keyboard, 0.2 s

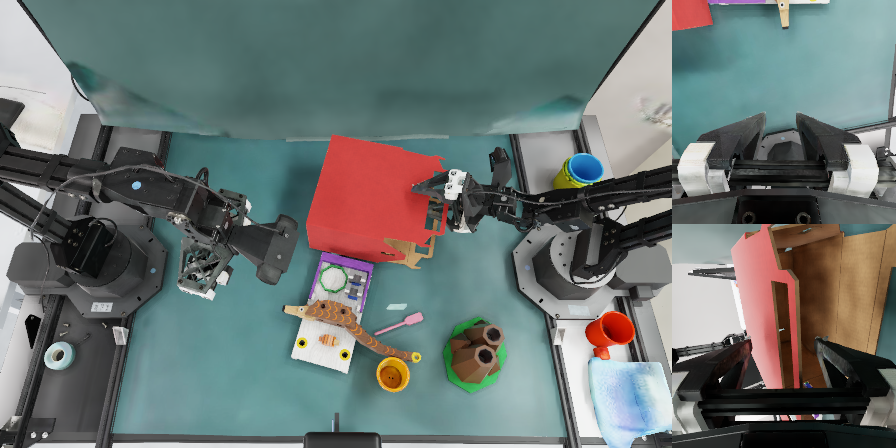R 168 790 418, -87 37 33, 34 93 -15, 64. L -174 655 240, 0 100 1, -29 1 -96, 31. Camera 906, -1 91 42, 100 1 0

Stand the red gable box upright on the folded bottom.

-
